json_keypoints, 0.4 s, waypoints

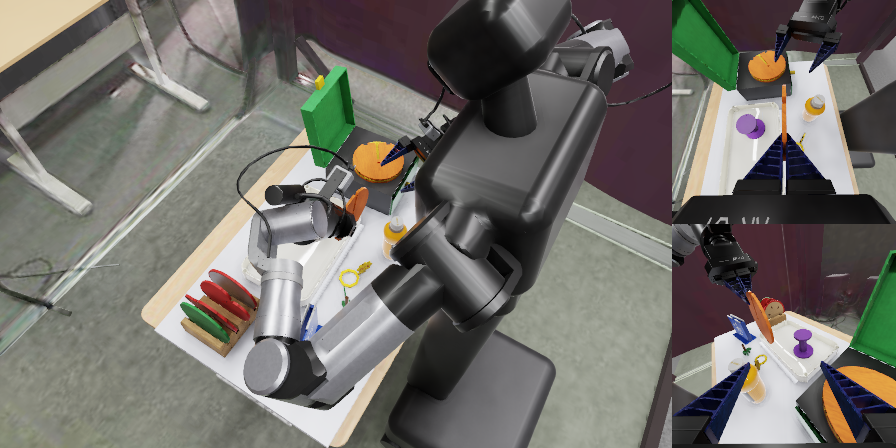R 244 -166 189, 51 83 -25, 83 -54 -13, 102. L 271 27 238, -1 -72 -70, -100 3 -2, 6. Camera -57 585 1182, 29 -47 -84, -85 -53 0
{"right": {"points": [183.1, -265.6, 218.7, 193.1, -133.0, 197.1, 294.4, -199.6, 181.1]}, "left": {"points": [271.6, 112.6, 321.7, 257.6, 27.2, 237.6, 283.6, 26.3, 238.3]}}

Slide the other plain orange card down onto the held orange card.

{"right": {"points": [194.6, -269.9, 234.2, 227.2, -146.0, 191.9, 309.2, -235.9, 171.7]}, "left": {"points": [272.4, 155.9, 285.1, 287.6, 65.6, 206.9, 307.0, 70.6, 207.5]}}
